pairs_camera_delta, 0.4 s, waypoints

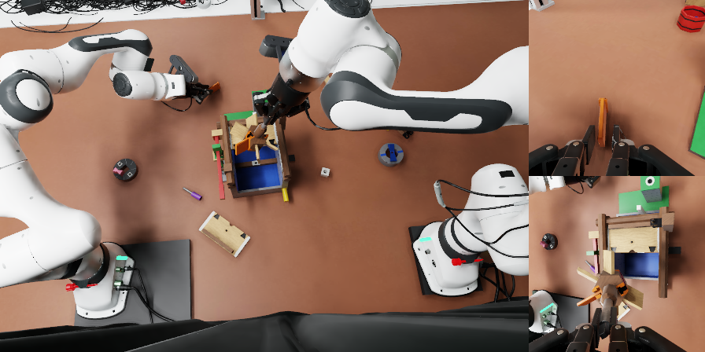R 12 -132 837, -33 36 87, 94 0 35, 13. L -210 -317 1328, 58 -15 80, 60 75 -30, 23. Camera 1171, -1 -35 -94

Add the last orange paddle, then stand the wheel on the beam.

R: position x=+0 y=+0 z=+0 grip=-13 | L: position x=+7 y=-6 z=+14 rotation rx=+0.7 ry=-0.5 rz=-0.6 grip=+1
